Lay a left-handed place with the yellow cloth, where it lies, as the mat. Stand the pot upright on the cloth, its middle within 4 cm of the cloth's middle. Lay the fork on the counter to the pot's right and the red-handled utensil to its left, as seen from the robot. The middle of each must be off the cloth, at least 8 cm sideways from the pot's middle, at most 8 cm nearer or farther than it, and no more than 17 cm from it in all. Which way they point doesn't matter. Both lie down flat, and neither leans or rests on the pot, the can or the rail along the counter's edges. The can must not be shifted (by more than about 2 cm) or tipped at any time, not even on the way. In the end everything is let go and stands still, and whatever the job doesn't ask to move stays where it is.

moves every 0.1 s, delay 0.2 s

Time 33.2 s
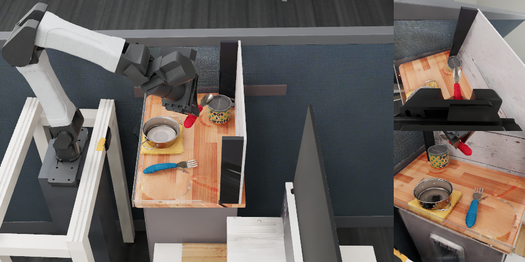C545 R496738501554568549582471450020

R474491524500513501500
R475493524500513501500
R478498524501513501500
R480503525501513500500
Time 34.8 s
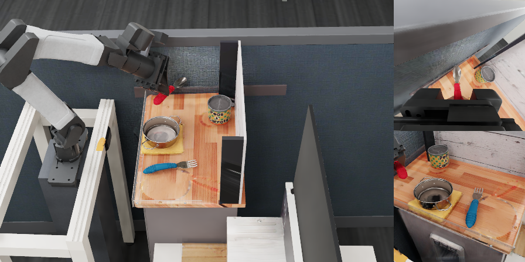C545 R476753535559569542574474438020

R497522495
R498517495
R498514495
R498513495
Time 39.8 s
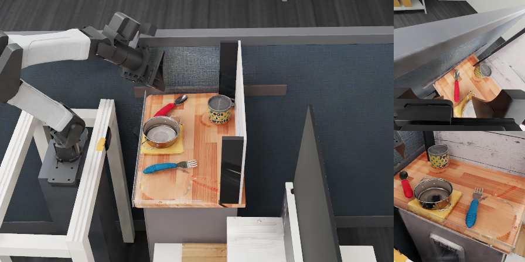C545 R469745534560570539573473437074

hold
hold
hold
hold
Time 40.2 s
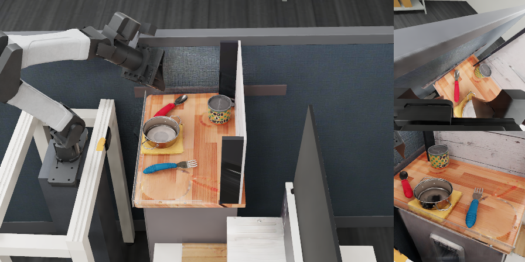C545 R469745534560570539573473437074

hold
hold
hold
hold
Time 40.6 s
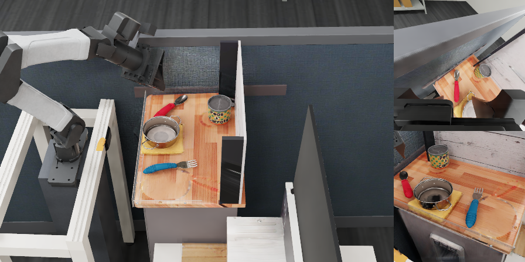C545 R469745534560570539573473437074

done
